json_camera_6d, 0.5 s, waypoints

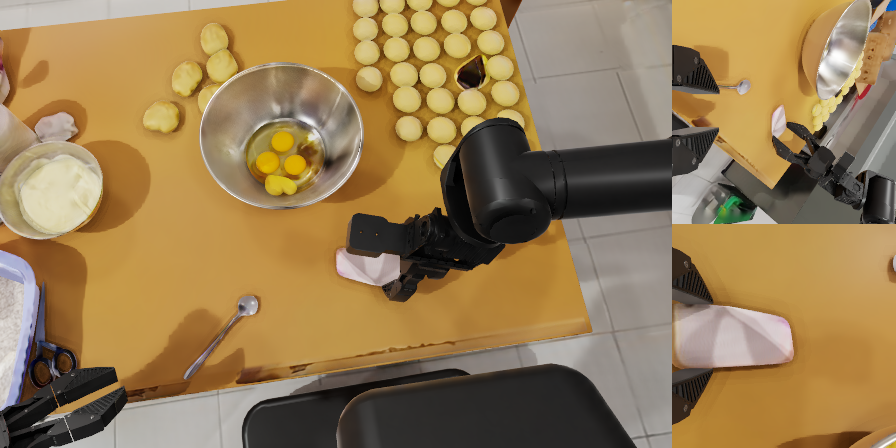R 93 73 862, -22 27 94, 10 -95 30, 62. L -296 217 686, 78 -31 54, 62 50 -61, 33. Camera 862, 0 -31 -95
{"right": {"position": [0.093, 0.073, 0.862], "rotation": [-0.971, -0.160, -0.178, 0.101, -0.949, 0.298], "gripper": 0.062}, "left": {"position": [-0.296, 0.217, 0.686], "rotation": [0.080, -0.811, -0.580, 0.622, 0.496, -0.607], "gripper": 0.033}}

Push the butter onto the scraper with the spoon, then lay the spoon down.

{"right": {"position": [0.092, 0.077, 0.871], "rotation": [-0.971, -0.162, -0.176, 0.103, -0.947, 0.304], "gripper": 0.050}, "left": {"position": [-0.296, 0.217, 0.686], "rotation": [0.080, -0.811, -0.580, 0.622, 0.496, -0.606], "gripper": 0.034}}
